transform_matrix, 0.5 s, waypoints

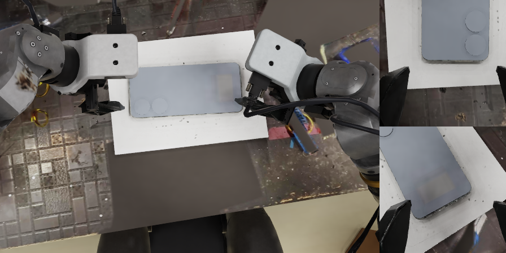R 302 -88 66, 27 54 -80, 90 -44 1, 66. L 300 98 67, 3 -49 -87, -100 -6 0, 67. Camera 149 19 708, 14 -3 -99, -2 -100 3
right matrix: 0.344 0.900 0.268 0.302 0.721 -0.436 0.539 -0.088 0.601 0.007 -0.799 0.066; gripper: 0.066
left matrix: 0.053 -0.998 0.029 0.300 -0.872 -0.060 -0.487 0.098 0.487 0.001 -0.873 0.067; gripper: 0.067

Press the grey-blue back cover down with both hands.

right matrix: 0.337 0.905 0.260 0.303 0.717 -0.426 0.552 -0.102 0.611 0.000 -0.792 0.083; gripper: 0.082
left matrix: 0.043 -0.999 0.025 0.298 -0.868 -0.049 -0.494 0.108 0.495 0.000 -0.869 0.084; gripper: 0.082
